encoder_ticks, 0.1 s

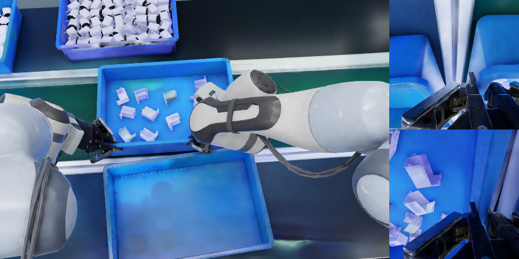R joints 2 27 28 -125 36 160 -95, 503 4 73, 2 46 -89, -100 2 -1, 12. L joints -29 24 29 -129 -70 124 144, 505 215 67, 1 -63 -78, 100 0 1, 11. Camera 51 31 1081, 44 -4 -90, -8 -100 0
2076,2358,2372,622,2456,3869,964,12,1713,2318,2382,575,1257,3462,3683,11

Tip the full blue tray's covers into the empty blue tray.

2088,2313,2332,679,2415,3738,1030,0,1716,2286,2400,629,1356,3400,3561,0
